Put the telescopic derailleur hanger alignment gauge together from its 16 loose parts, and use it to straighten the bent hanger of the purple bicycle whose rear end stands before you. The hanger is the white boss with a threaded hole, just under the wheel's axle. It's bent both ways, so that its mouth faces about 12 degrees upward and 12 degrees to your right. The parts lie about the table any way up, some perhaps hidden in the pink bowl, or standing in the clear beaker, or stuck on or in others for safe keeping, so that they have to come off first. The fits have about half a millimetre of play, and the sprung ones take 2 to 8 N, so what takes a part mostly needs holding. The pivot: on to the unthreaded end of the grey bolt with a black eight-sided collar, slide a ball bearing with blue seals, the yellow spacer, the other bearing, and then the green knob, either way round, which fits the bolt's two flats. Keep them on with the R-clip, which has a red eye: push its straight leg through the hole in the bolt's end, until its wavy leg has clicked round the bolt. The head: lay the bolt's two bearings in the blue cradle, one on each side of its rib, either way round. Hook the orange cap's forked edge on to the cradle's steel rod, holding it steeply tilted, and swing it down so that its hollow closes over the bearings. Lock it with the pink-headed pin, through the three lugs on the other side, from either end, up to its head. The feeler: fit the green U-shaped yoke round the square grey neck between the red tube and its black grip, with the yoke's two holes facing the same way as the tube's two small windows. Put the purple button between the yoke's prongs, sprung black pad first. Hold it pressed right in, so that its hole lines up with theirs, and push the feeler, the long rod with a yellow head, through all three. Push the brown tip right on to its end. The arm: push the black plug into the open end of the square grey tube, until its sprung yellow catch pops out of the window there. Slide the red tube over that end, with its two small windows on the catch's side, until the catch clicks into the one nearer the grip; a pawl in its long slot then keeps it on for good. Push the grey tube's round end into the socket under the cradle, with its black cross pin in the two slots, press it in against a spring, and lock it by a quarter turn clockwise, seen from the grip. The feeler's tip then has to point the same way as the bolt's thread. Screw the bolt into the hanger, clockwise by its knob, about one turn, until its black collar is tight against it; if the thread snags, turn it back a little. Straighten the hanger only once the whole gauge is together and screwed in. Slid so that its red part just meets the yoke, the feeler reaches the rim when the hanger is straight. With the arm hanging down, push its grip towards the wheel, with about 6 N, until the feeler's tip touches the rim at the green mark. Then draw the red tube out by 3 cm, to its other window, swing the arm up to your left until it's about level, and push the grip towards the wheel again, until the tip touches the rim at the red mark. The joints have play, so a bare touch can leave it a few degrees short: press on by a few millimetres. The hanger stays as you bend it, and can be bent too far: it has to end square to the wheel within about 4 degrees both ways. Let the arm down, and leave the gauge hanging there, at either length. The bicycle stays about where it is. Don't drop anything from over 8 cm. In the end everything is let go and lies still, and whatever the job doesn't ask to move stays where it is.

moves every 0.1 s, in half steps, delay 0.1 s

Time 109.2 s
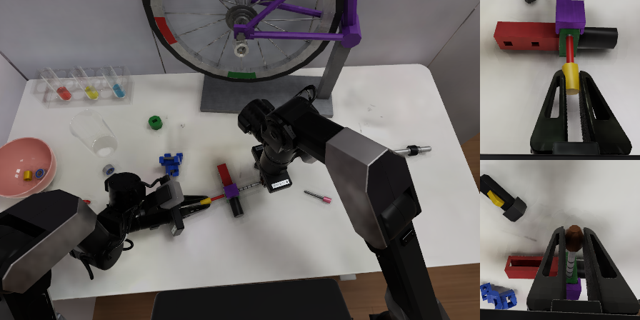C565 R515667314489599496534500406015 L482667302587539531534500406015

R488500495
R488500495
R488500497
R488500497
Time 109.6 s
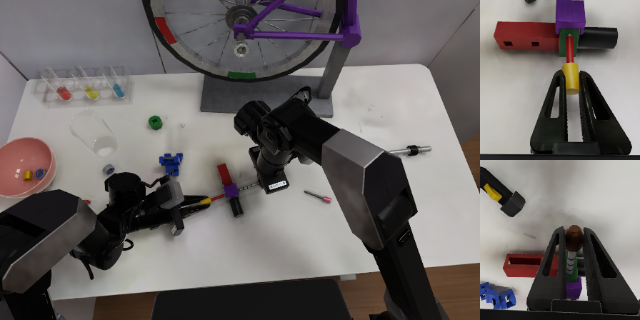C565 R513667313489599496534500406015 L482667302587539531534500406015

R484500495
R488500495
R492500498
R496498500
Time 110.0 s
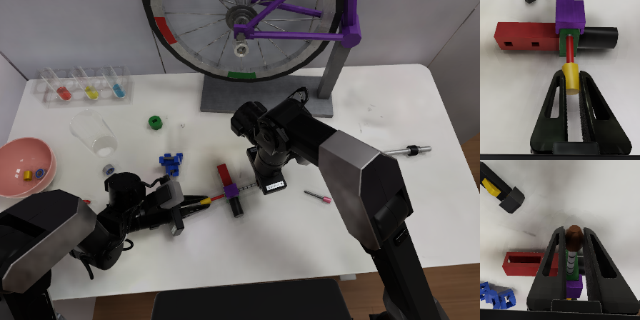C565 R512667313490599496534500406015 L482667302587539531534500406015

R502496502
R500496502
R500496502
hold
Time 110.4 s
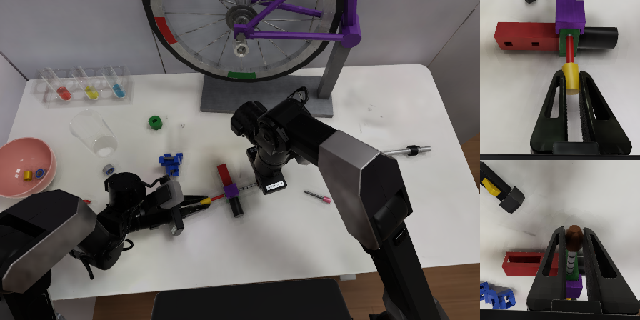C565 R512667313490599496534500406015 L482667302587539531534500406015

R498498502
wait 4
R500500500502498500514
R500500500502498500509
R500500502500500500506
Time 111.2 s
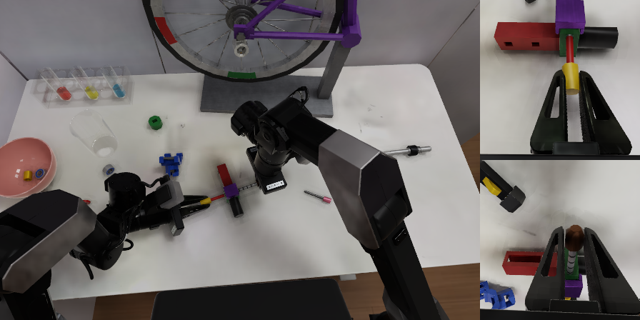C565 R512667313489599496535500406020 L482667302587539531534500406014

hold
hold
hold
hold
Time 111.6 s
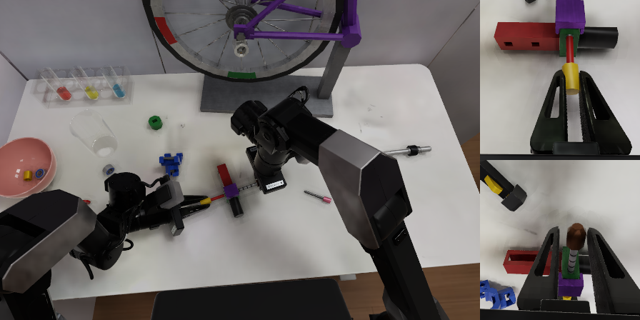C565 R512667313489599496535500406023 L482667302587539531534500406015

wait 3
L500498500500500500514
L500498500500500500514
L500498500500500500511
hold
hold
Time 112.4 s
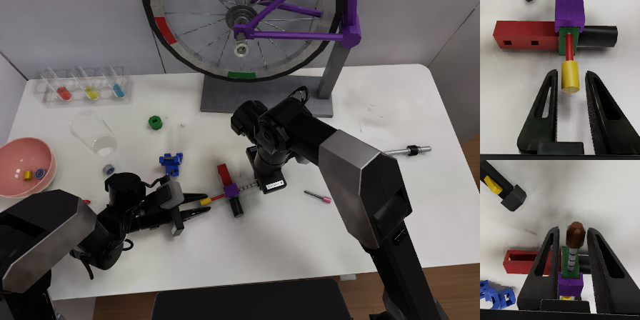C565 R512667313489599496535500406023 L482667302587539531534500406027

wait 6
R500490498 L488492495
R502480498 L478482493502500500500
R510460501500496500500 L456470494506504504508
R516446503498490500500 L440468495505506510508
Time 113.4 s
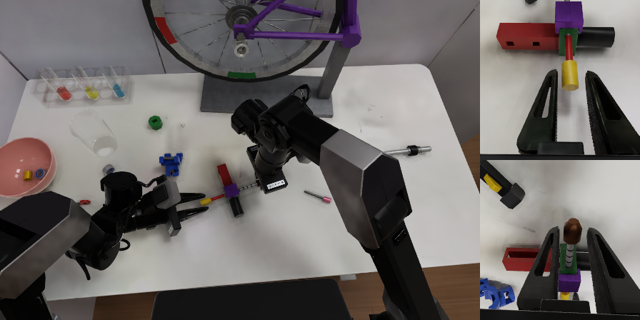C565 R513665313490599495536499407023 L480665301587539530532501405029

R544454504500468502500 L419476516512514533513
R570470506500448502500 L408482535519526549509
R598480501496438498500 L395486549521536561514
R608482502496430498500 L379490556522542573510
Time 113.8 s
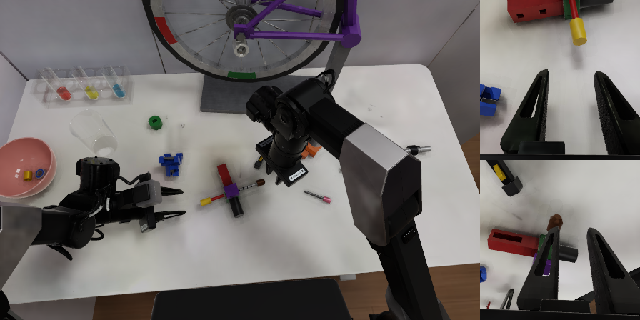C565 R522657313492599491564499423023 L466664302580556523518514403045

R614482502496428500500 L365490559524546581513
R616482502496428500500 L361490561524550583509
R616482502496430498500 L367490559522546579505
R614484500496430498500 L385490558520538569500
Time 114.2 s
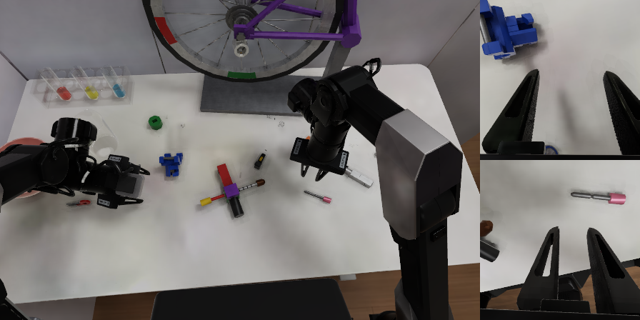C565 R543655313499599485596497472023 L442663312547587515475530408060

R612488506498428498509 L399496549521536563500
R610492512498428498509 L406500543519534559500
R605502526498430500516 L432500531512522541500
R602514537498430500512 L459500522507512524500
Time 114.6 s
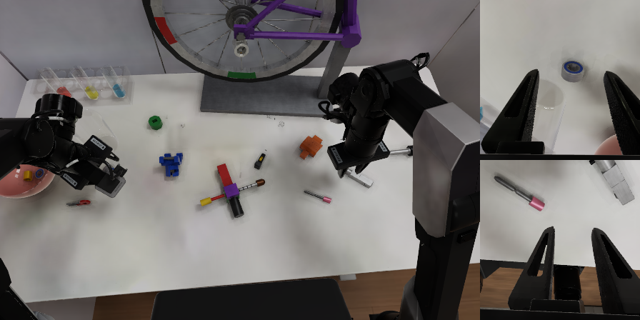C565 R563654315509598485595496530034 L423662321509597521440522423060

R604522545496428498517 L479502511503506512500
R602524547496428496512 L492502506
R600528549496430498512
R600528549494430498507
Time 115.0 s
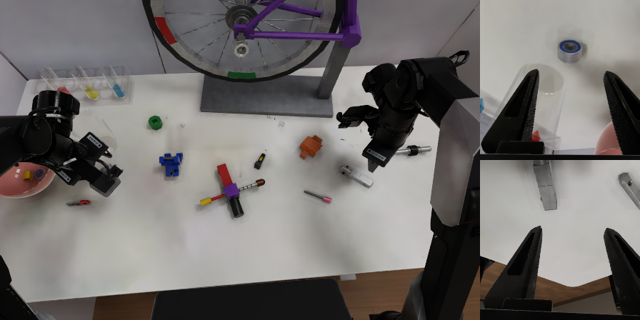C565 R582656324517598491562496578055 L419662323503597523436519426060

R604526549494430498500
R602528549496428498500
R590526543498440498500
R576522532498452500500
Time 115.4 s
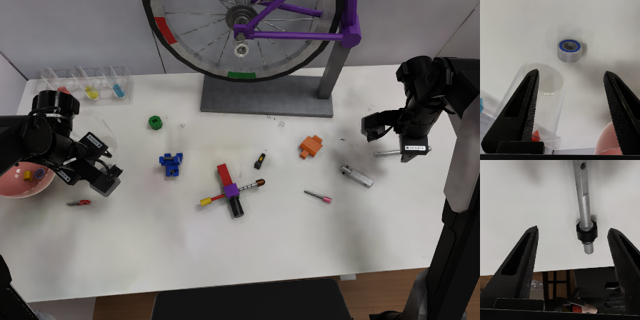C565 R599660334521598499510499599060 L419662323503597523436519426060

R547516518498474500500
R526510509500494500500
R508506502
hold
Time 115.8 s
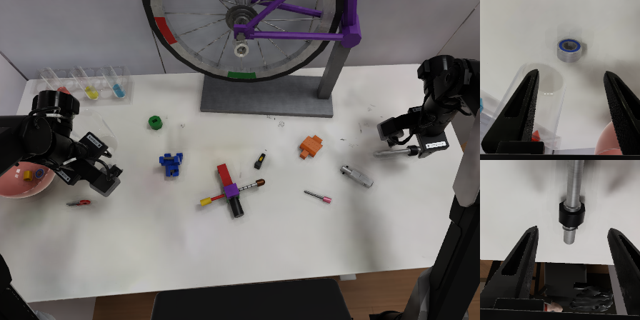C565 R608663337522597502493500600060 L419662323502597523436519426060

hold
hold
hold
R502508500502500500484
R504516500502500498484
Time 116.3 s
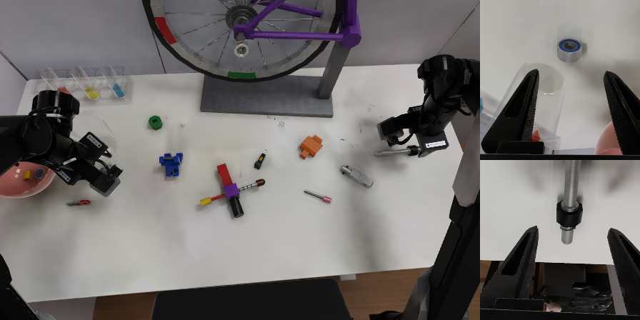C565 R608663337522597503492499600056 L419662323502597523436519426060

R506528496500500498491
R506530496
R506528494
R506522494498502498500
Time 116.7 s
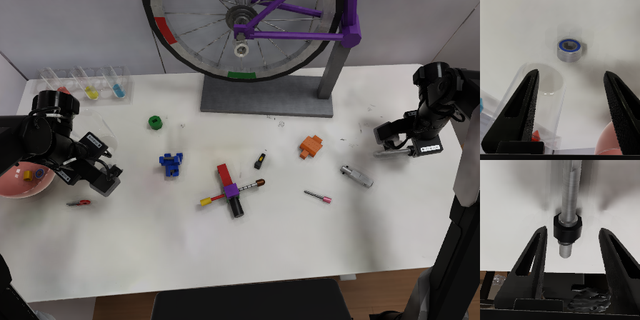C565 R608668338522597504492498600044 L419662323502597523436519426060

R504518496
R506516496
R506516496
R506518496
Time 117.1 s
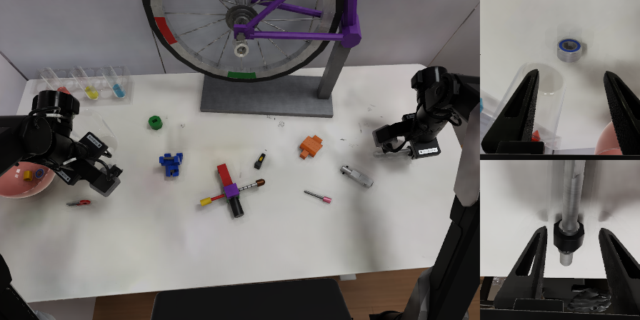C565 R609671338523597504492498600044 L419662323502597523436519426060

R506514496
R504510496
R504508498
R504504498498500498460
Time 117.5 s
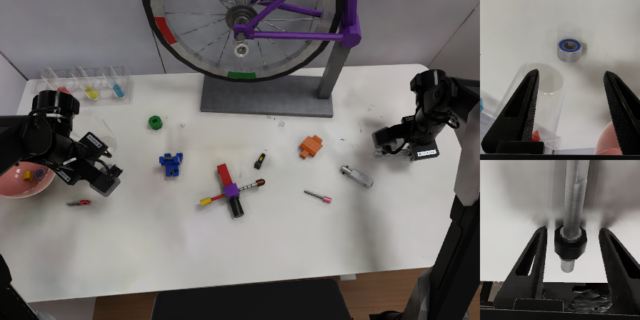C565 R610673337523597504493498600044 L419662323502597523436519426060

R502504498498500498460
R502502498498500500471
R502502498500500500475
R502504498500500500475
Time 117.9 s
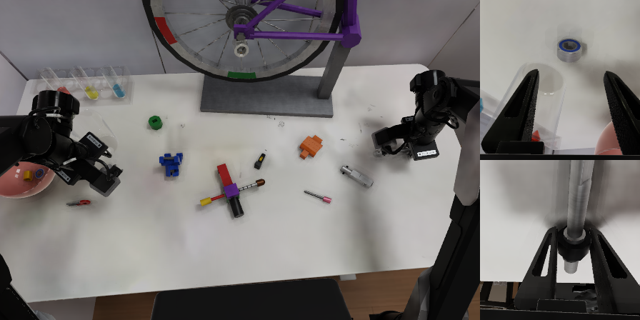C565 R610673337523597503492498600026 L419662323502597523436519426060

R502502498500500500475
hold
hold
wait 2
L504512500500502498486
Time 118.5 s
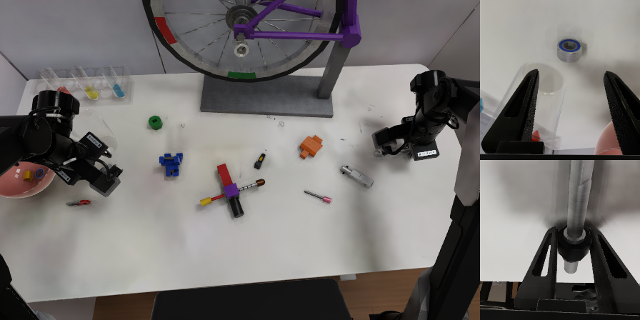C565 R610673337523597504492498600026 L419662323502597523436519426060

L508524500502504498486
L508532500500502498492
L508534496
L506528500500502498500
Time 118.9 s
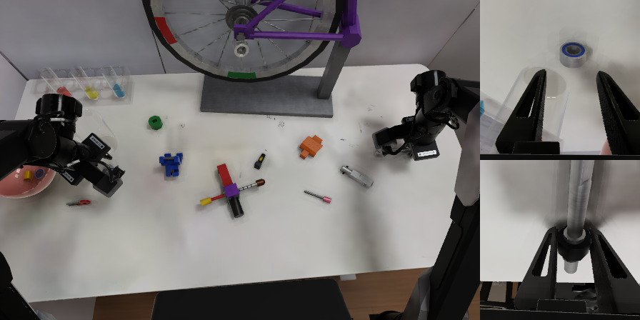C565 R610673337523597504492498600026 L419665324503597525435521427047

L506524498
L506518498
L504516498
L504516500
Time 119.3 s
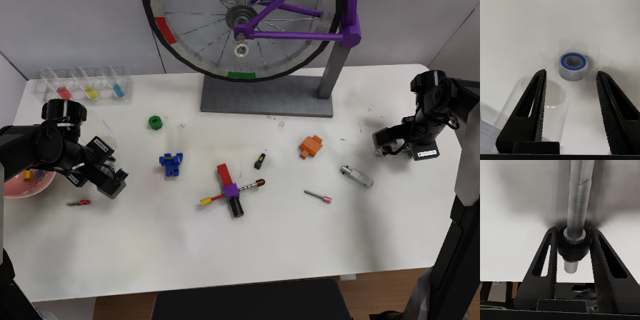C565 R610673337523597504492498600026 L419669325503597526435522427047

L504518500
L504514498
L504508496
L504506496
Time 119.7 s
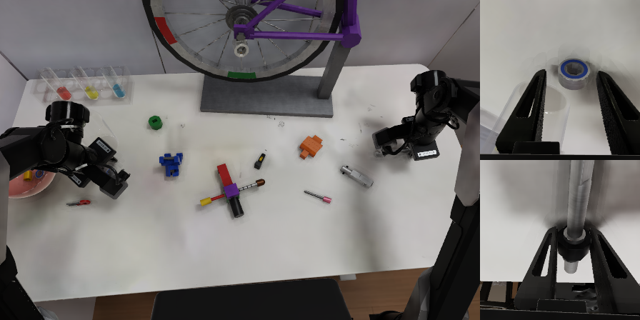C565 R610673337523597504492498600026 L419672326503597526435521427047

L504504496500500498460
L504502496498500498460
L504502496498500500469
L504502498498500500476
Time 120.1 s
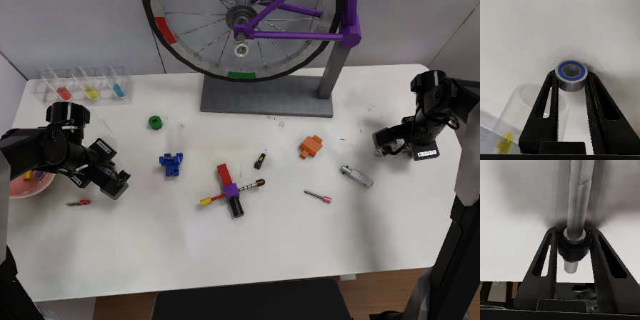C565 R610673337523597504492498600026 L419672325503597526435522427025

L504502496498502500476
L502502498498500500476
hold
hold
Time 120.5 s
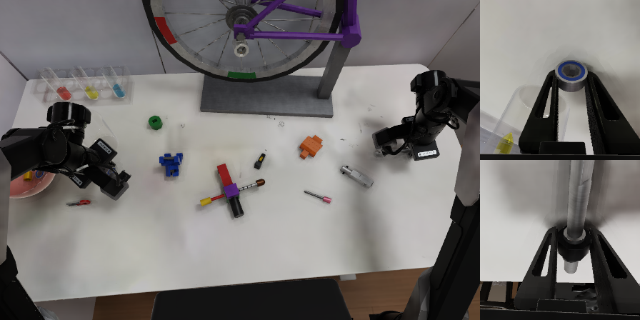C565 R610673337523597504492498600026 L420672325504597525435521427025

hold
hold
R500484500 L500484500
R500466500 L500466502502500500490
R485446509508504502490 L510440507508504496490
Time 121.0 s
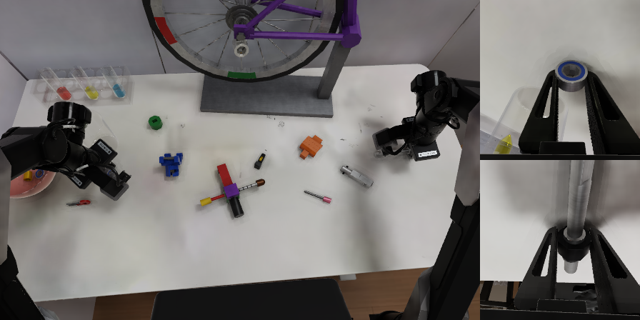C565 R610673336523597501493500600026 L420672324504597523435520427025

R473430525518508507490 L520420509514510493490
R435442547535518522490 L555410515529524485490
R405460563548528533490 L583414518539536478490
R381466560550530543490 L605416516548546472490
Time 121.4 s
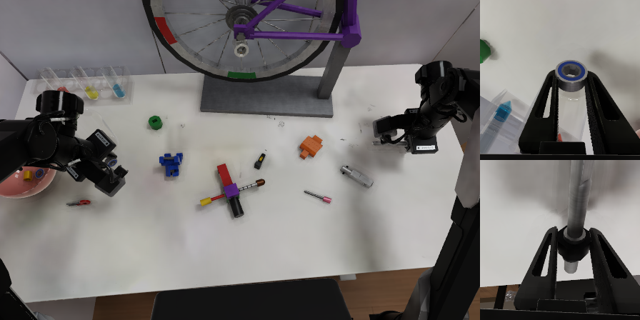C565 R604667341513599511507489599026 L427659326515593533429533438025

R369464549547528551490 L612418512548548470490
R364448537543524556490 L614416510550550469490
R361438525539522560490 L614416512550550469490
R361426509531516564490 L612420510548548470490
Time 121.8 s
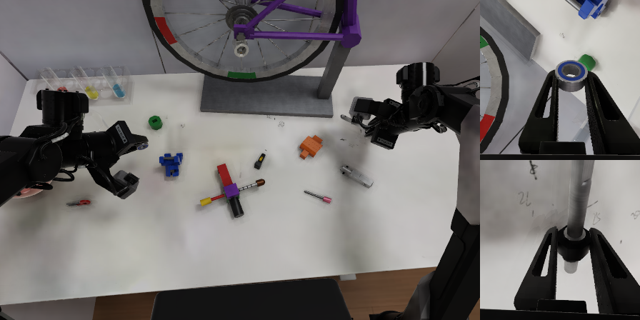C565 R579665349482591537539472588026 L450644329548572549426564480025

R362420495525510565490 L614422512548548470490
R364418487519504567490 L614420512548550470490
R363420481514498569490 L614420512548550470490
R363428477504492568490 L613426514548548468490
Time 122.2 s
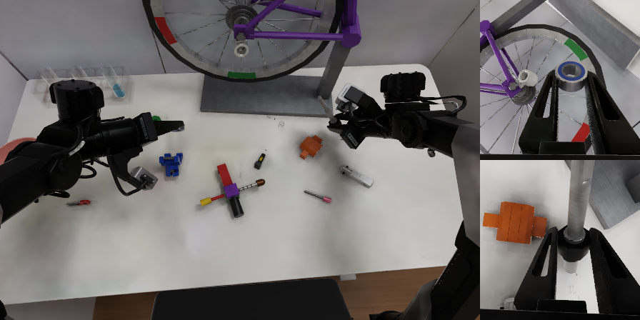C565 R554655349448569550560488579026 L473628331578543545443578526025

R363436473499486566490 L613420514550548469490
R368436459493480562490 L614424512548548468490
R373438443487472559490 L613422514548548468490
R384438424481464555490 L604430511544544470490
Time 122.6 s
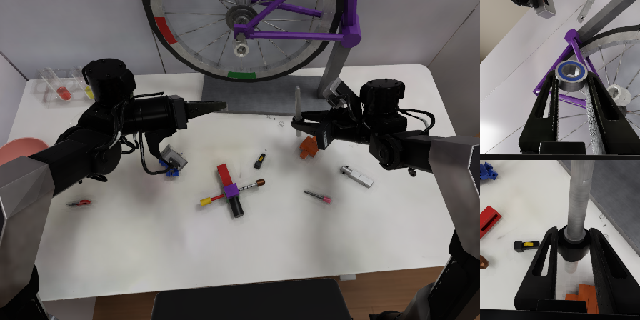C565 R530644343418540541552521583026 L496614333597511523477572566025

R393440410479460551490 L594436511539540474490
R411448401478458541490 L558474497527524483490
R423452398478456533490 L527506485517510491490
R450464425487468521490 L505516482506504496490
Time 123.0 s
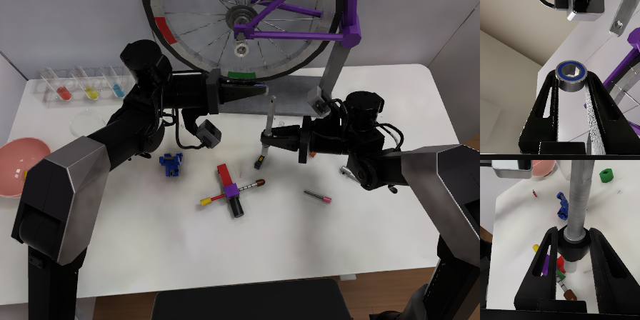C565 R511635326402514513518551584026 L511606334600494500503557582025

R468474452497480512490 L497508486
R485482477500490506490 L495502490
R491482489504496504490 L494498492
R494482496 L494490494
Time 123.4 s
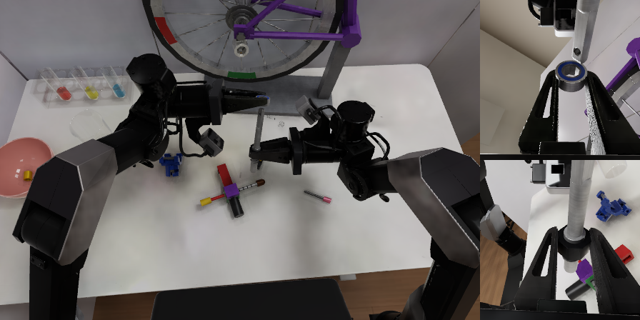C565 R507633318400508501505557582026 L512610332600493499504557582025

R494482496 L494486496
R494482496 L496486498
R494482496 L496486498
R496488498 L496486498
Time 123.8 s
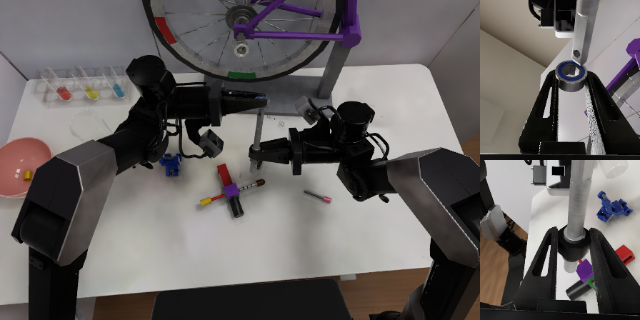C565 R506633318400507500504557582026 L512610332600493499504556582025

R498492498 L496488498
R500494498 L498494500
R500494500
hold
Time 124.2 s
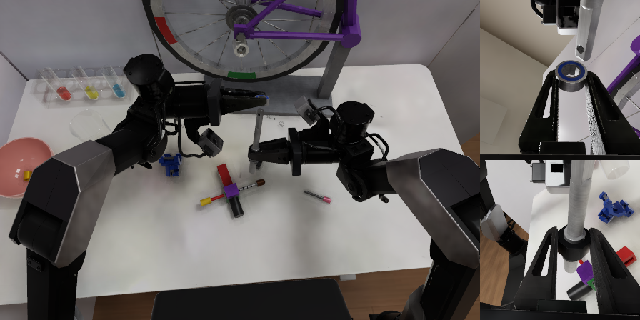C565 R506633317400507500504557582026 L511609331600493499505555583025

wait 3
L500504504502498500490
L500510508502498502490
L497512510
L500510508
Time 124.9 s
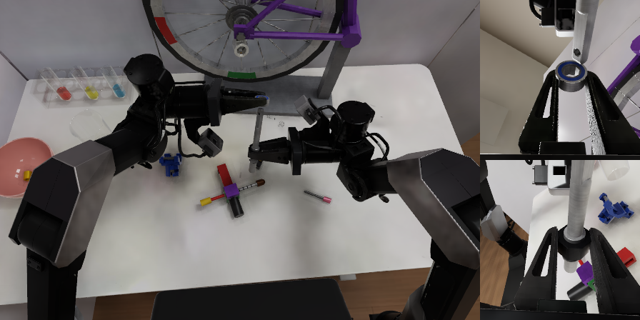C565 R506632317400507500504556583026 L511609331600493499504555584025

L500510502
L500508496
L500504496
L500504498
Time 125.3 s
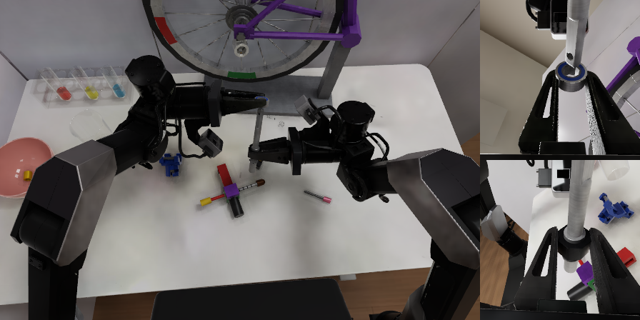C565 R506632317400507500504556583026 L511611332600493499504555583025

hold
hold
hold
hold
L500500498
